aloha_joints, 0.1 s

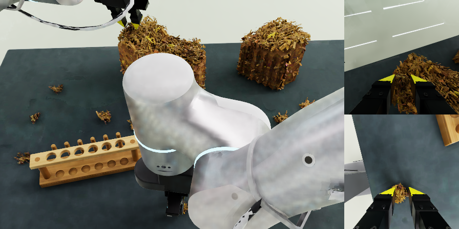R joints 50 -57 -13 122 -38 48 -3, 426 19 15, 0 0 -100, 99 -15 0, 25. L joints -15 -62 15 50 31 34 2, 869 145 171, 34 -12 -93, -33 -95 1, 28. Camera 90 17 692, 66 2 -75, 0 -100 -3
[-0.261, -1.080, 0.269, 0.881, 0.548, 0.593, 0.043, 0.33, 0.867, -0.990, -0.221, 2.135, -0.657, 0.830, -0.051, 0.29]

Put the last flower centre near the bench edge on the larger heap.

[-0.263, -1.076, 0.269, 0.886, 0.549, 0.596, 0.042, 0.37, 0.869, -0.996, -0.224, 2.131, -0.657, 0.825, -0.045, 0.00]
